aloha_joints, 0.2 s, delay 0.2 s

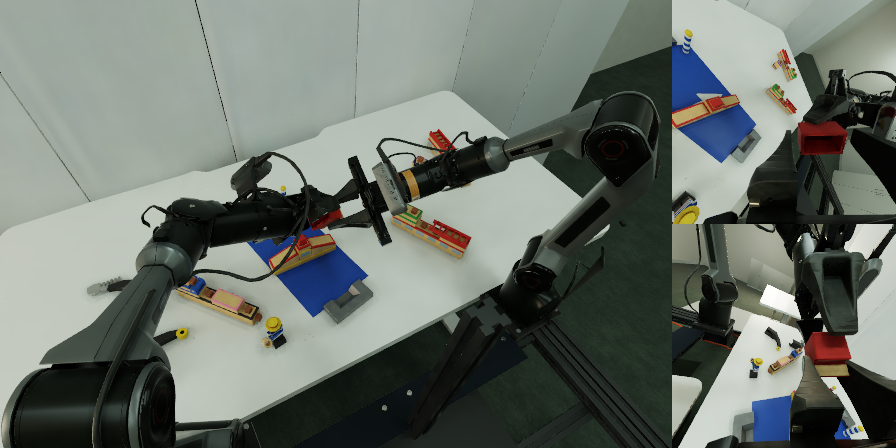R joints 28 83 -34 -69 -54 16, 223 -3 272, 19 96 -20, 91 -9 41, 31. L joints -25 75 -47 -71 49 37, 222 25 294, 14 -86 -49, -41 -50 76, 74. Camera -179 207 804, 55 -30 -78, -48 -88 0
[-0.442, 1.312, -0.819, -1.241, 0.850, 0.653, 0.74, 0.496, 1.446, -0.585, -1.210, -0.940, 0.275, 0.31]

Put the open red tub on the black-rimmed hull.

[-0.469, 1.344, -0.812, -1.271, 0.825, 0.682, 0.34, 0.495, 1.444, -0.594, -1.205, -0.958, 0.278, 0.00]
